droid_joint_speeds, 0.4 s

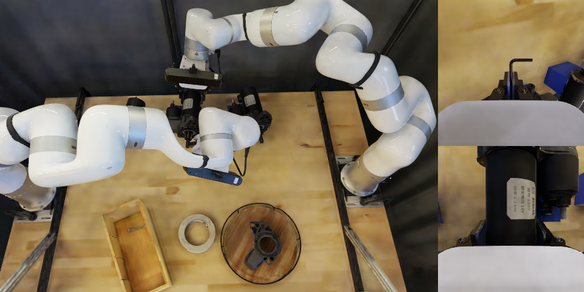R joints 139 -44 -173 102 20 65 -131, 297 16 97, -36 16 -92, 8 99 14, 63. L joints -6 50 14 114 4 91 104, 93 2 90, 21 49 -85, 8 86 51, 4. Camera -324 -67 998, 43 -1 -90, -4 -100 -1

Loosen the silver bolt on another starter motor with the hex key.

[0.00, 0.00, 0.00, 0.00, 0.00, 0.00, 0.00, 0.75, -0.05, -0.47, 0.01, -0.76, -0.02, -0.71, -0.08, 1.00]
